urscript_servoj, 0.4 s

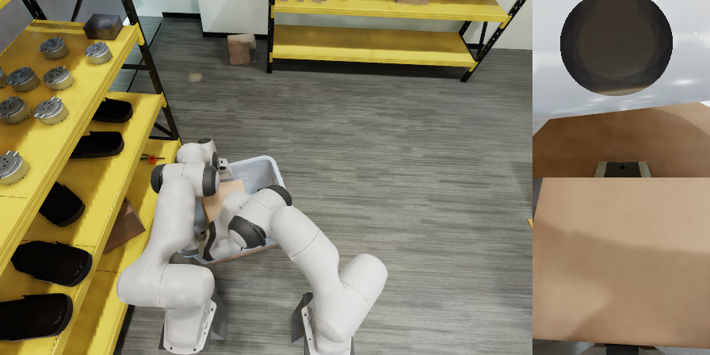R joints 50 66 7 -107 32 192 41, 361 209 256, 19 24 -95, 43 -89 -13, 0. L joints 1 72 2 -77 -10 134 42, 626 275 256, -25 -9 -96, 24 -97 3, 0. Camera -164 -13 1559, 55 1 -84, 5 -100 2
servoj([0.8768, 1.1543, 0.1199, -1.8711, 0.5507, 3.3597, 0.7099]) # right
rq_move(255) # right
servoj([0.0207, 1.2580, 0.0367, -1.3400, -0.1706, 2.3381, 0.7249]) # left
rq_move(255) # left

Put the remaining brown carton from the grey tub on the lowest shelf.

servoj([0.8836, 1.0901, 0.0992, -1.9567, 0.5711, 3.3461, 0.7182]) # right
rq_move(254) # right
servoj([-0.0120, 1.3161, 0.0370, -1.2317, -0.1794, 2.3095, 0.6599]) # left
